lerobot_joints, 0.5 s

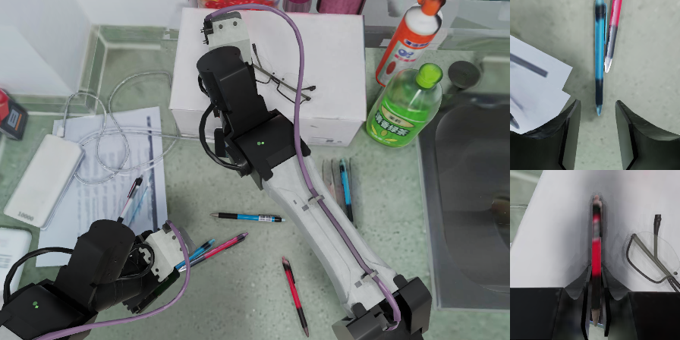R joints 36 149 146 -28 16 8, 576 59 150, 83 26 -49, 31 -95 2, 10. L joints -26 78 41 -22 13 20, 251 157 52, 35 -42 -84, -76 -65 0, 37. Camera 220 -15 760, 31 2 -95, 8 -100 0
{"right_j1.pos": 35.9, "right_j2.pos": 149.1, "right_j3.pos": 145.8, "right_j4.pos": -27.6, "right_j5.pos": 16.2, "right_j6.pos": 8.4, "right_grip.pos": 11, "left_j1.pos": -26.3, "left_j2.pos": 78.4, "left_j3.pos": 40.6, "left_j4.pos": -21.6, "left_j5.pos": 12.8, "left_j6.pos": 19.9, "left_grip.pos": 43}

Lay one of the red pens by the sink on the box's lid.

{"right_j1.pos": 35.0, "right_j2.pos": 150.7, "right_j3.pos": 147.3, "right_j4.pos": -27.3, "right_j5.pos": 12.9, "right_j6.pos": 7.3, "right_grip.pos": 0, "left_j1.pos": -26.3, "left_j2.pos": 78.4, "left_j3.pos": 40.6, "left_j4.pos": -21.7, "left_j5.pos": 12.7, "left_j6.pos": 19.9, "left_grip.pos": 44}
